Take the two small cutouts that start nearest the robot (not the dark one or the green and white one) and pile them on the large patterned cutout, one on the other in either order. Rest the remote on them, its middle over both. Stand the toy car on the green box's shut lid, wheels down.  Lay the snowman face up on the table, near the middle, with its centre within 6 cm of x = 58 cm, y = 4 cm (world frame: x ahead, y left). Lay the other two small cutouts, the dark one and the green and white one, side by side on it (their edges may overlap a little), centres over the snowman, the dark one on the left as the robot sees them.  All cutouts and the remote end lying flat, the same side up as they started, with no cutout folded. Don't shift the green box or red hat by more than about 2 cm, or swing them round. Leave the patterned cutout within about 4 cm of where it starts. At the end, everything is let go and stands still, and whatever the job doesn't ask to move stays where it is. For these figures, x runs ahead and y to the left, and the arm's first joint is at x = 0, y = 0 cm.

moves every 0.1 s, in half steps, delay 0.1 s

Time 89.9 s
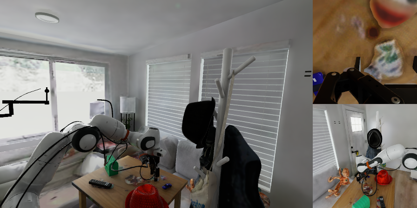C507 R499659503500600498468502595083e412557426

R509500504
R509500504
R509500504
R507500504
R503502505
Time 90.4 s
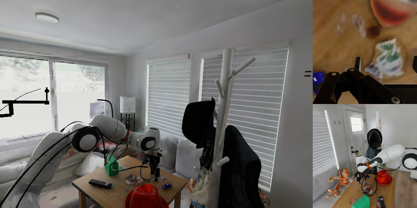C507 R500658503501600498469502595083e412558426

R500502506
R499502504
hold
hold
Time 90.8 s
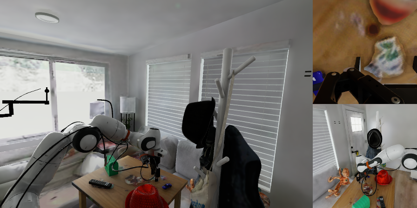C507 R500659503500600499469501595083e413558427

hold
hold
R498502501
R498508501
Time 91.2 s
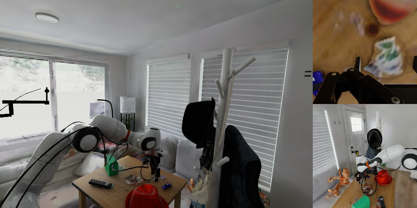C507 R500659503500600500469500595083e413558427

R498506501
R498506501
R498504499500500500483
R498502499500500500483
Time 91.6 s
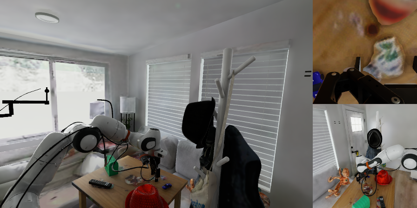C507 R500660504500600499469500595081e413558427

R498500499500500500485
hold
R497502495
R497502495
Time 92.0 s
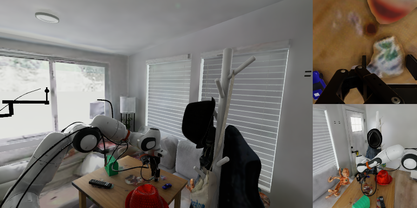C507 R500659504500600500469500595066e413558427

R497502495
R497502497
R495502497
R495502497
R497500497
R497500497500500500483
R497500497500500500483
R497502495500500500486
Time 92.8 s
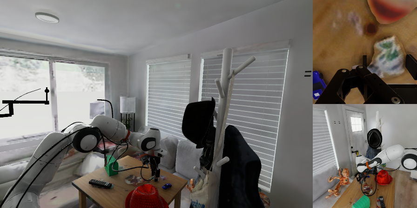C507 R500659504500600500469500595055e413558427

R496506493498500501495
R498506492498500501495
R498506492498500501495
R498506492
R498506492
R498506492
R498506492
R498496492
R498486492
R498472492
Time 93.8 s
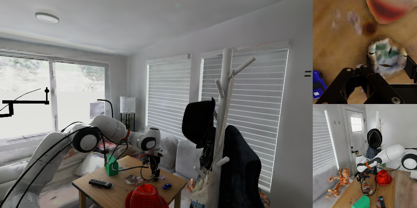C507 R500659504500600500469500595054e413558427

R496458493
R496450493
R497444497
R498452499
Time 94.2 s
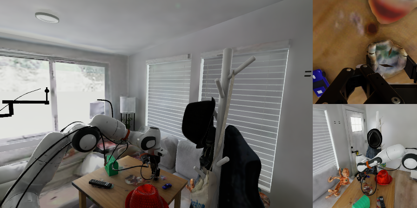C507 R500656503500600500469500595054e412557426

R498462501
R499470502
R501476502
R501476502
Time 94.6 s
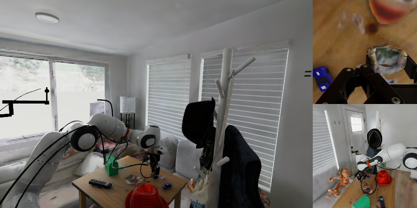C507 R500654503500600500469500595054e411556426

R501478504
R501484504
R501492502
hold
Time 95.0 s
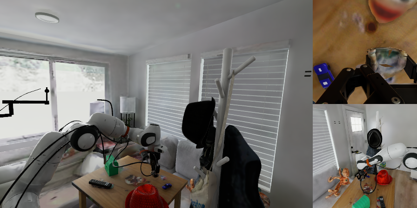C507 R500651503500600500469500595054e411556426

hold
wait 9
R493498498500496500490
R487492497500490500490
R471492493500478500490
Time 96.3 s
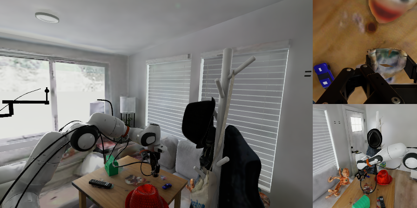C507 R500651503500600499467501594054e411556425

R458490488500468500490
R442488482502458499490
R434486478502452499490
R429486475503448497490
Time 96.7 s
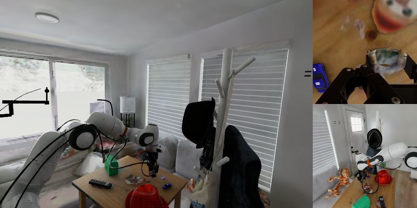C507 R493652503498600498450501586054e408554424

R429486473505448497490
R429488473505446497490
R430488471505446497490
R435490472505448497490
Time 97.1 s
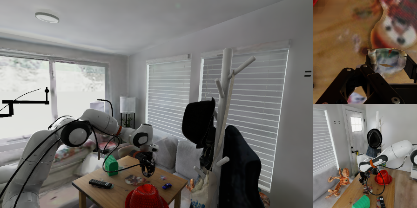C507 R483651500498600497427500569054e403548419

R442490474505454497490
R455490479505466497490
R464496482507472496490
R474502486507478496490
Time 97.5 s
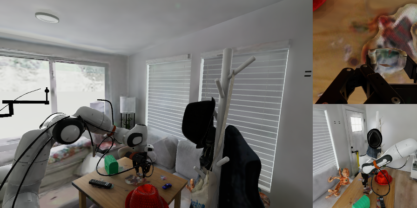C507 R475651497498600497415500552054e398545415

R479506489507482496490
R486508493505490497490
R493508496505494497490
R498508499505498497490
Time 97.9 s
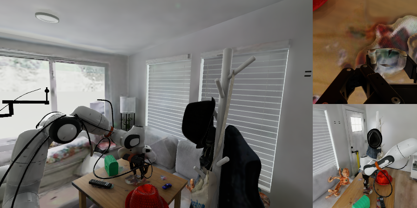C507 R472654496498600497411500546054e396544414

R502510499507498496490
R502508501507500496490
R504504501505500497490
R505498503505500497490
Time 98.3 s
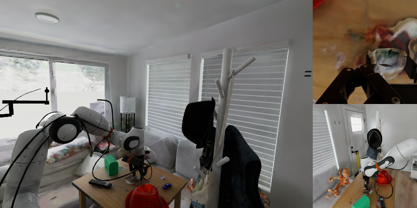C507 R472656495498600497411500545054e396544414

R505494505505500497514
R507494504505500497512
R507494504505500497512
R505494503505500497505
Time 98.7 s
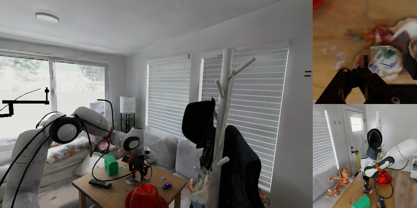C507 R472656496499600498411500545066e396544414

R502496499
R498496499
R495496497
R496496499
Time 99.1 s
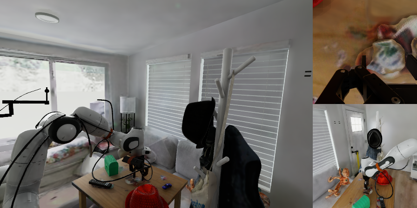C507 R473656496500600500411501545066e396544413

hold
hold
hold
hold
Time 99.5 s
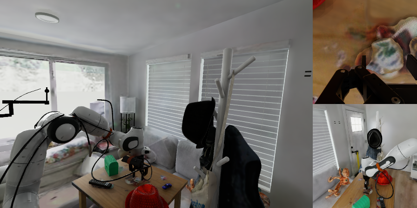C507 R473655496501600500411501545066e395543413

hold
hold
hold
hold
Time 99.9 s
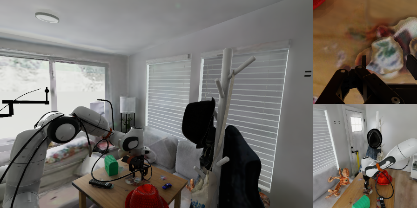C507 R473655496501600500411501545066e395543413

hold
hold
hold
hold
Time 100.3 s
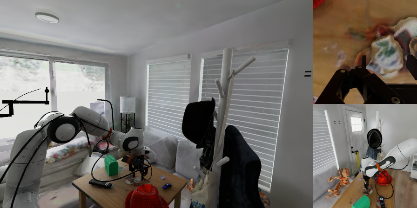C507 R472655496500600500411500545066e395543413

hold
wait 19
R502484499
R502468499
R528464489498510501483
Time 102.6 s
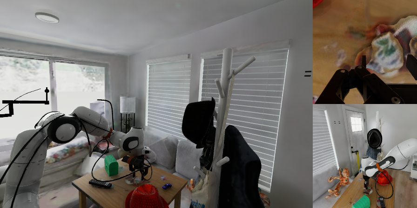C507 R473654497501600501411501545066e396543413

R552464476499518502483
R571472465497526503486
R583484462497530503500
R581496469497530505500
